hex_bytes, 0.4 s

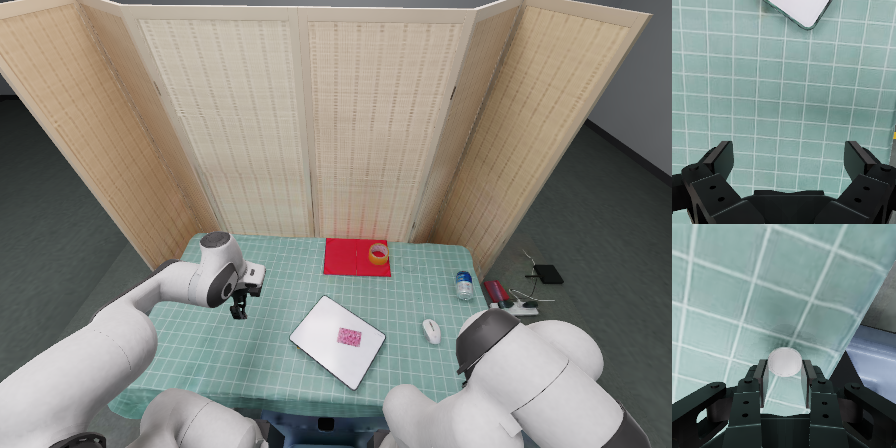R 449 1023 219, -25 97 -6, 24 0 -97, 26. L -292 820 425, 0 100 0, -3 0 -100, 84. Camera 1063, 0 72 70, 100 0 0

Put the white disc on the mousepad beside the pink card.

5DF56F623800800800D3F800800800800800800030
